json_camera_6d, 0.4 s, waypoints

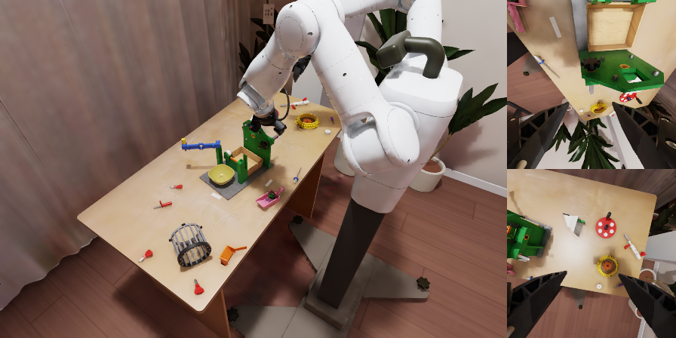R 199 -394 1228, -15 64 75, 43 -64 63, 87. L 78 -160 1110, 28 29 92, -70 -59 40, 74. Camera 856, 0 -72 -69
{"right": {"position": [0.199, -0.394, 1.228], "rotation": [-0.890, -0.420, 0.178, 0.431, -0.644, 0.632], "gripper": 0.087}, "left": {"position": [0.078, -0.160, 1.110], "rotation": [-0.658, 0.752, -0.037, -0.700, -0.594, 0.396], "gripper": 0.074}}

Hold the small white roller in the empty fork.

{"right": {"position": [0.200, -0.394, 1.228], "rotation": [-0.890, -0.419, 0.180, 0.431, -0.644, 0.633], "gripper": 0.087}, "left": {"position": [0.132, -0.186, 1.138], "rotation": [-0.604, 0.796, -0.031, -0.743, -0.549, 0.382], "gripper": 0.075}}
